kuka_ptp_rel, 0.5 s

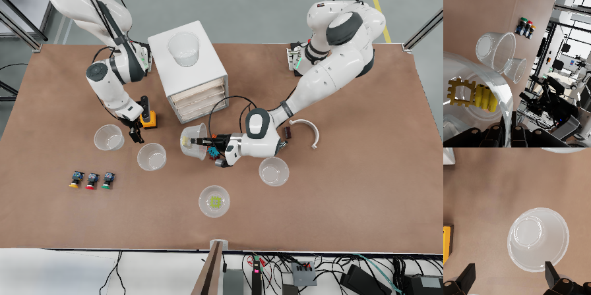R joints -4 -3 24 -143 0 156 -86, 498 -351 176, 23 6 -97, 93 27 24, 89. L joints -2 58 -52 -85 -45 144 0, 546 -100 226, -18 -93 -33, 28 -37 89, 9. Camera 844 38 1050, -31 -2 -95, -1 100 -2

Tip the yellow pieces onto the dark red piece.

R: GRIP(88.8)
L: PTP_REL {A1 7.43, A2 5.78, A3 -5.43, A4 -3.05, A5 -3.34, A6 -2.84, A7 10.07}
L: GRIP(8.1)
